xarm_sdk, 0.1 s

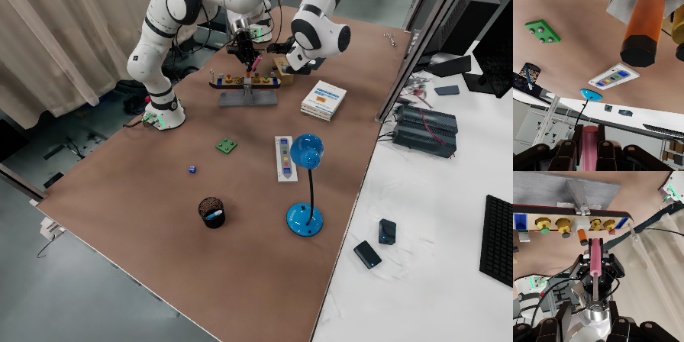R 459 -271 368, -81 37 -45, -53 -79 30, 43. L 337 -241 244, 63 -61 -48, 54 79 -30, 18. Camera 856 -1152 849, -28 52 -81, 88 47 -1
right.set_servo_cartesian([459.2, -270.5, 367.5, 146.0, 57.2, -63.1])
right.set_gripper_position(415)
left.set_servo_cartesian([337.2, -240.7, 243.6, -147.8, 55.6, 173.1])
left.set_gripper_position(174)

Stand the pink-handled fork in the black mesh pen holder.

right.set_servo_cartesian([437.0, -263.2, 361.4, 145.5, 58.1, -64.4])
left.set_servo_cartesian([337.1, -240.8, 243.6, -147.8, 55.7, 173.1])
left.set_gripper_position(1)
